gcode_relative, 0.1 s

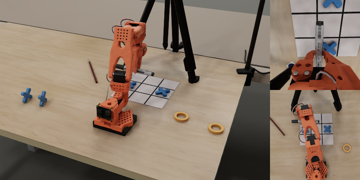R 233 45 53, 0 1 -100, -100 1 0, 15. Camera -677 -368 565, 78 36 -51, 42 -91 0

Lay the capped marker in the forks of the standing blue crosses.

G91 G1 X-3.9 Y8.7 Z1.0 A0.0 B-0.1 C-0.6 S0.0
